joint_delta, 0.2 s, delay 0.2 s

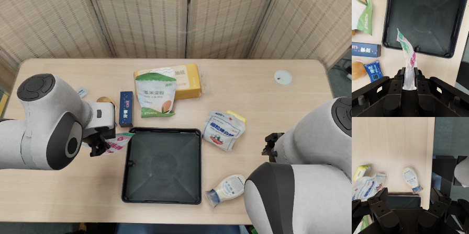R joints 1 -40 1 -154 -1 113 45, 329 -244 293, -2 -3 -100, -100 -4 2, 85. L joints -20 -13 16 -150 -4 136 34, 417 209 185, -2 -11 -99, -98 -17 3, 17. Camera 217 -17 877, 39 2 -92, 4 -100 0

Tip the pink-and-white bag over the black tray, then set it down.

L473531676508208483867483
